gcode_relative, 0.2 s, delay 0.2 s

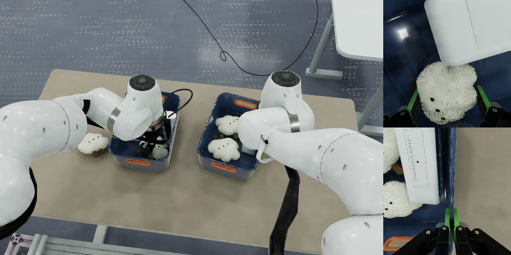R 503 -233 84, 0 0 -100, -22 -98 0, 7. L 512 116 21, 1 1 -100, 96 -28 0, 85. Camera -84 -86 1064, 55 7 -83, 13 -99 0

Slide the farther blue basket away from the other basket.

T1 G91 G1 X-4.3 Y-8.4 Z-1.0 A0.0 B0.0 C0.0 S0.0
T2 G91 G1 X0.2 Y0.5 Z7.6 A0.0 B0.0 C0.0 S89.4
